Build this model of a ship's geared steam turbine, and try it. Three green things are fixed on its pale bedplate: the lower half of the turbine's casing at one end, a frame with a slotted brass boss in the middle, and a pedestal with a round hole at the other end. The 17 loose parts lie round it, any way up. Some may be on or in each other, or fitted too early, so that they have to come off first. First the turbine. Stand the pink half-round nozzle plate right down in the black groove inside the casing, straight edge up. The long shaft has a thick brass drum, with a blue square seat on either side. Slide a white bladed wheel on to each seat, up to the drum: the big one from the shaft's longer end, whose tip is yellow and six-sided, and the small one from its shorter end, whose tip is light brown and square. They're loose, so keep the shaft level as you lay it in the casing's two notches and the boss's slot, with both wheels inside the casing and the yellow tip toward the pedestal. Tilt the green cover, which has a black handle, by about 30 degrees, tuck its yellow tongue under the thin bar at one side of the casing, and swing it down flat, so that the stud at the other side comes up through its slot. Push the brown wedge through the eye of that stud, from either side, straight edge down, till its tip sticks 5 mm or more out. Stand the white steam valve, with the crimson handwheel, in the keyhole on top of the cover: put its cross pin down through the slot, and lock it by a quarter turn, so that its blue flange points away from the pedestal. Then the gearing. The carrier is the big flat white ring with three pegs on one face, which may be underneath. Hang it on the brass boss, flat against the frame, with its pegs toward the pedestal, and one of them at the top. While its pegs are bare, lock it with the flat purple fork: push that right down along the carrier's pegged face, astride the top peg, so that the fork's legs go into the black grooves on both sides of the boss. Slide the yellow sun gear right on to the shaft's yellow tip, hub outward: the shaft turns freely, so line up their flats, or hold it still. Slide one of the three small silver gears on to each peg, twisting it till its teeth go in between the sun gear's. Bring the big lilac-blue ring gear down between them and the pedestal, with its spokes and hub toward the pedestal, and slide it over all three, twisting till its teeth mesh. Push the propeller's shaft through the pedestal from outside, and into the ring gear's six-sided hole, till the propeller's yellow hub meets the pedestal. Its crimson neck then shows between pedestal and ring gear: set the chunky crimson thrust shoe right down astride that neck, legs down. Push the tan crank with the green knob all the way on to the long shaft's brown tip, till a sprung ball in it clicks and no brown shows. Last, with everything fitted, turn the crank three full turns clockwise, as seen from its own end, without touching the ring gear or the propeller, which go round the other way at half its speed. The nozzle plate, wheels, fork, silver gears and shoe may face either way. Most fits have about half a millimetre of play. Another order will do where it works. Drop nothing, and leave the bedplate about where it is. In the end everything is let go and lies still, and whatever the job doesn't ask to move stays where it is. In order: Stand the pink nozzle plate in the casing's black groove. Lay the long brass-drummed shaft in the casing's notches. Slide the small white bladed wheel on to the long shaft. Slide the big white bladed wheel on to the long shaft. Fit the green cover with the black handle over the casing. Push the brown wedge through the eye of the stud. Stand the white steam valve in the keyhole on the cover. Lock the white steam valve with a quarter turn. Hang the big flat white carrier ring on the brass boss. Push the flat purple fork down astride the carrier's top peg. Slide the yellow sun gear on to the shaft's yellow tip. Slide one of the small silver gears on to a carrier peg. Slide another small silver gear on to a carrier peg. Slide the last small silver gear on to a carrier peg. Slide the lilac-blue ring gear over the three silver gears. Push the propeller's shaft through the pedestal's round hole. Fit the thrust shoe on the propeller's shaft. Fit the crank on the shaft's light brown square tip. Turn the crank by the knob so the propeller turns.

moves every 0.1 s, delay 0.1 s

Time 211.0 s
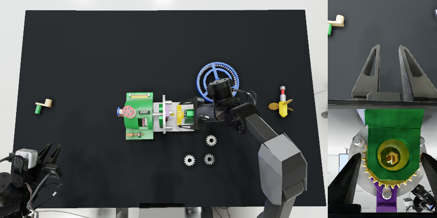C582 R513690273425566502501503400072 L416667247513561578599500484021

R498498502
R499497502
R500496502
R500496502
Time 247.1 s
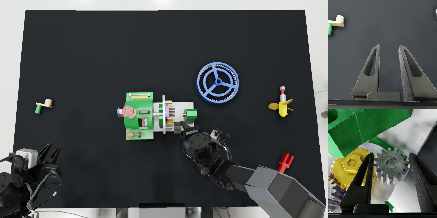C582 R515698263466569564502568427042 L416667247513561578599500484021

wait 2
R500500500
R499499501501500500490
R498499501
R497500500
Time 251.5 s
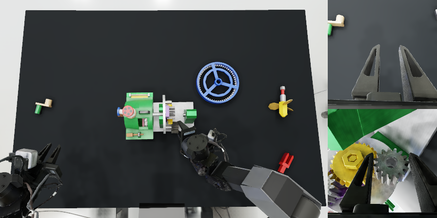C582 R513698264465565568501573431042 L416667247513561578599500484021

R500498498
R501499500494500500490
R501499501489500500490
R501501502493500499490
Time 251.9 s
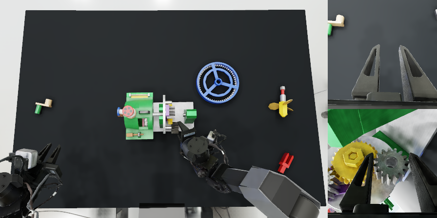C582 R513697263465565567501572430042 L416667247513561578599500484021

R502505501
R499505500
R496503499
R496502499
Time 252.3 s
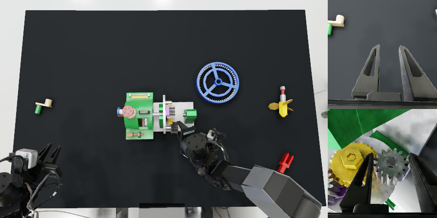C582 R512698264464568564501569428042 L416667247513561578599500484021

R495502499
R495503499
R495502499
R496502499
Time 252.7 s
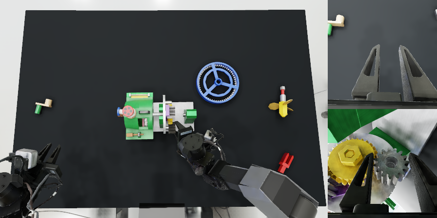C582 R510698263464568564501569428042 L416667247513561578599500484021

R497502499
R497503499
R499503499
R500503499
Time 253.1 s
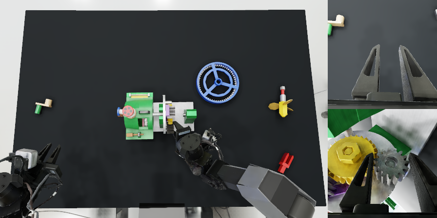C582 R509698263464568564501569428042 L416667247513561578599500484021

R500502499
R500502500
R500502500
R501502500
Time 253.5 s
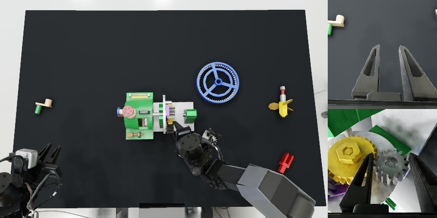C582 R509698264465568565501569428042 L416667247513561578599500484021

R501502500
hold
R500503498499499499514
R499504497500499499508
R499504498500499499506
R499503498
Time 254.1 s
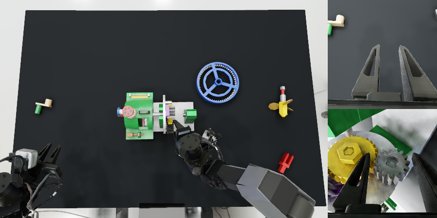C582 R508697264465567565501570428050 L416667247513561578599500484021

R502499494
R505495490
R507488484
R510481482
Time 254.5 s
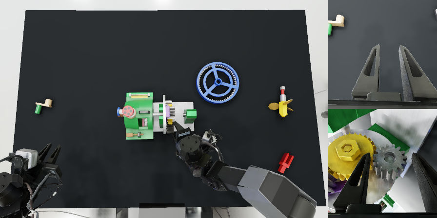C582 R509696262465568564502569428049 L416667247513561578599500484021

R514482483496496498500
R517485485493492495500
R521490491492489493500
R523494495491488492500
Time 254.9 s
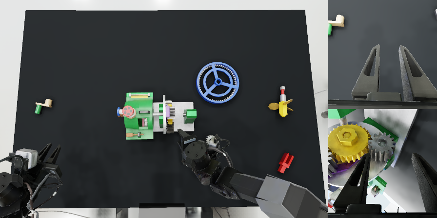C582 R513692255464573558509565424049 L416667247513561578599500484021

R527501498490489490500
R527503499490489490500
R527506499489489490500
R528509499489489490500
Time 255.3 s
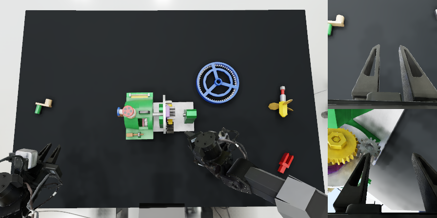C582 R521691252463585538533550420049 L416667247513561578599500484021

R528510499489488490500
R528511499489489490500
R527512500489489490500
R526513499489489490500
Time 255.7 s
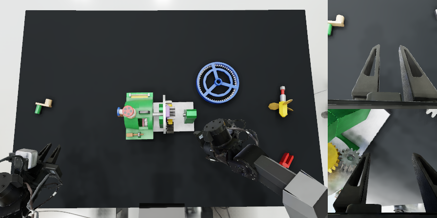C582 R531694252469593520553534422049 L416667247513561578599500484021

R525514499488489490500
R524514499488489490500
R516511500492494494500
R513511499493494494500
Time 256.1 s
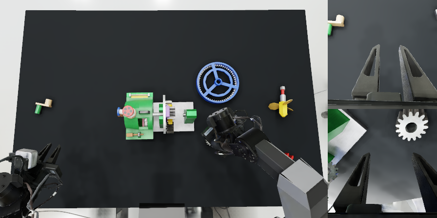C582 R539697251479598503568517428049 L416667247513561578599500484021

R513511498493493494500
R513511499493494494500
R511509499495496495500
R507509498496497496500
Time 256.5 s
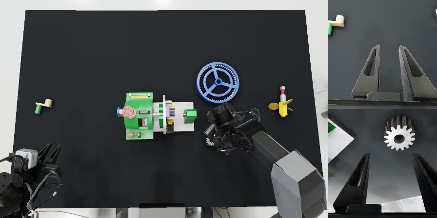C582 R543700251485599494575508434049 L416667247513561578599500484021

R505509498497497497500
R505510498496497497500
R505510498496497497500
R505510498496497497500
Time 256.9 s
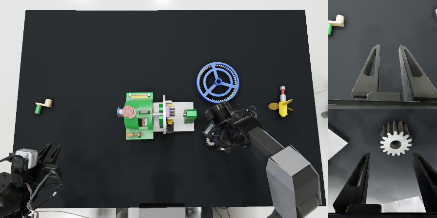C582 R544703251488599491577504437049 L416667247513561578599500484021

R504508497497498497500
R504505498
R503502498
R503501498
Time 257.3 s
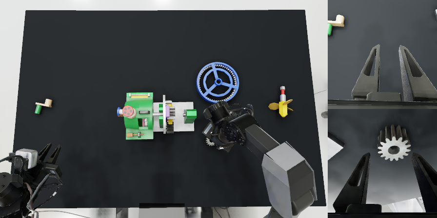C582 R544705251490599488579500439049 L416667247513561578599500484021

R503501499
R503501499
R502501499
R502501499
hold
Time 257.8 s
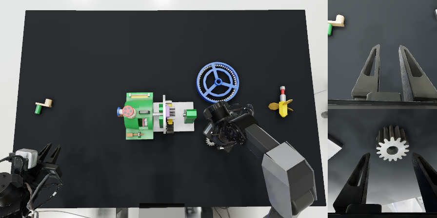C582 R545705250491599488579500439049 L416667247513561578599500484021

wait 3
R501501500501500500511
R502503499501501500511
R502505499501501500507
R500506499
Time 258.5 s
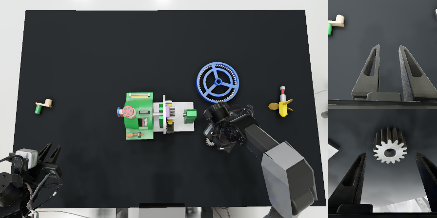C582 R545706250492599487579499439059 L416667247513561578599500484021

R499507499
R499506499499500500500
R499507499
R498507499
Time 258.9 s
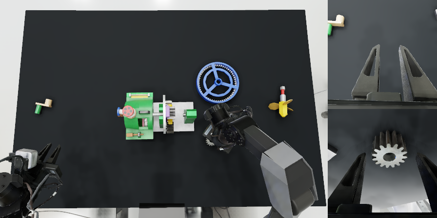C582 R545708249491599488579499438059 L416667247513561578599500484021

R498508499
R499505499
R499503499
hold
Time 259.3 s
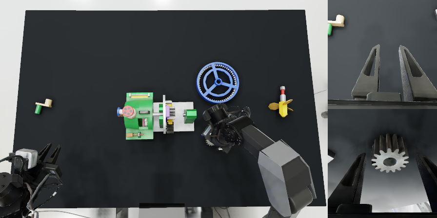C582 R545710249492599487579499438059 L416667247513561578599500484021

hold
R499500500500500501460
R499500500500500501460
R500500501500500500460
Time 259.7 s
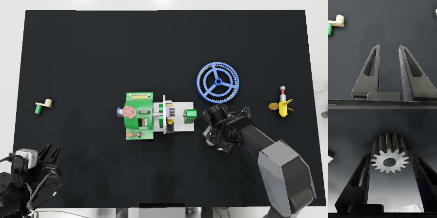C582 R545710249491599487579499438044 L416667247513561578599500484021

R500500500500500500460
R500500500500500500460
R500500500500500500460
hold
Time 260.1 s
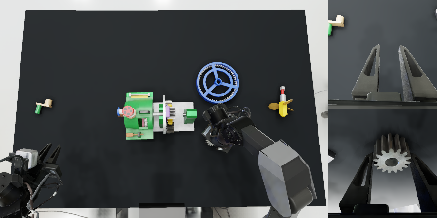C582 R545710249491599487579499438042 L416667247513561578599500484021

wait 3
R499487500
R498475500
R498464501504498508490
R498457503508496514490
R497458506509495517490
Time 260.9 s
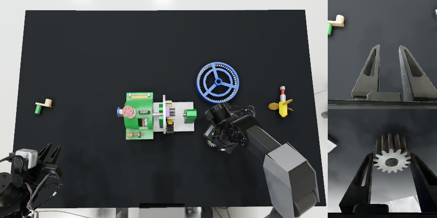C582 R545705249489598486580500439042 L416667247513561578599500484021

R496463509510495517490
R492470512509496517490
R491472514509496518490
R489475516509495518490
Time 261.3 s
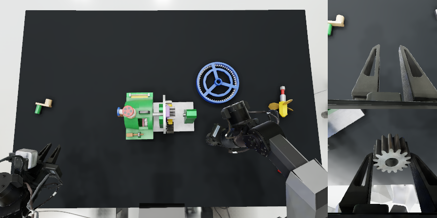C582 R542691251464593494581528448042 L416667247513561578599500484021

R489477518509496517490
R487479519509495517490
R487481519509495517490
R486484520508495517490
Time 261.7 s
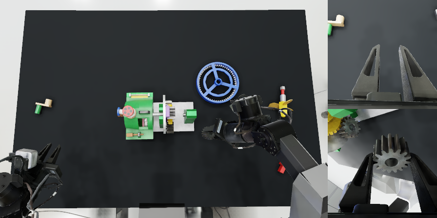C582 R537683257443582500575552459042 L416667247513561578599500484021

R486486520508495517490
R485487521508495517490
R485488521508495517490
R484490521508495517490
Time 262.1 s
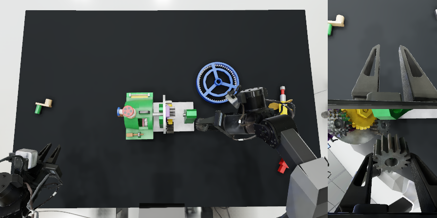C582 R531678264425566502562572470042 L416667247513561578599500484021

R484492521508495517490
R484494521508494517490
R484495521508494517490
R483498521507494517490
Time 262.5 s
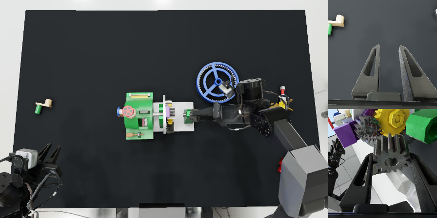C582 R524675271411546501545588482042 L416667247513561578599500484021

R483500521507494517490
R482503520507494517490
R481506519507494518490
R481512517507494518490
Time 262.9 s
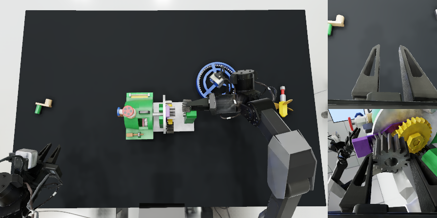C582 R518675279403523497523597493042 L416667247513561578599500484021

R482518516507494517490
R488527511506494512490
R493531506504495508490
R496523504502497505490
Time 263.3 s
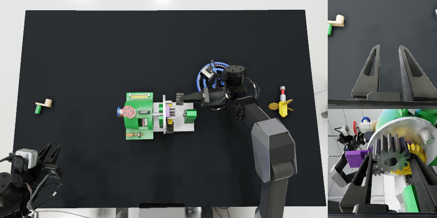C582 R513681285400505492505600502042 L416667247513561578599500484021

R497516501502497502490
R498512498501497501490
R498510499500497501490
R498506499
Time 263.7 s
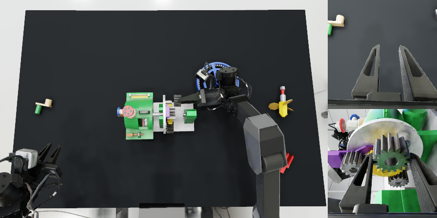C582 R512691285401502487502600503042 L416667247513561578599500484021

R499504500
R499502499501498501490
R499502499
R499502500
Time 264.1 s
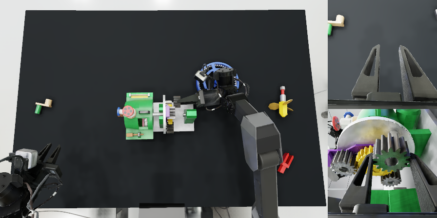C582 R511694284401502486502600503042 L416667247513561578599500484021

R499503500
R499502499501498501490
R499500499
R499498500
